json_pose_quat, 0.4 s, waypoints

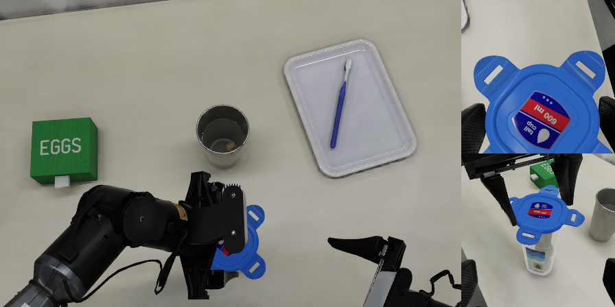R 120 -106 243, 47 73 -50, 84 -55 -1, 98. L 196 7 191, -5 -51 -86, -99 13 -2, 87. Camera 90 17 914, 31 -4 -95, -13 -99 0
{"right": {"position": [0.120, -0.106, 0.243], "rotation": [0.241, -0.762, -0.411, -0.439], "gripper": 0.098}, "left": {"position": [0.196, 0.007, 0.191], "rotation": [0.195, 0.635, -0.725, 0.182], "gripper": 0.087}}

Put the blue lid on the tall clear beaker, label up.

{"right": {"position": [0.119, -0.106, 0.244], "gripper": 0.099}, "left": {"position": [0.199, 0.007, 0.178], "rotation": [0.195, 0.640, -0.722, 0.176], "gripper": 0.080}}
